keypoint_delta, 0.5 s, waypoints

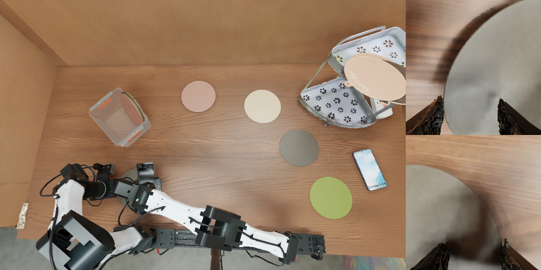R -277 914 55, -23 93 28, 97 19 14, 41. L -399 905 32, 23 97 3, 96 -24 15, 43. Camera 945, -6 96 27, 100 6 0

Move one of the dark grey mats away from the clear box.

R549450529464480482448498490 L572489544525481516540496515
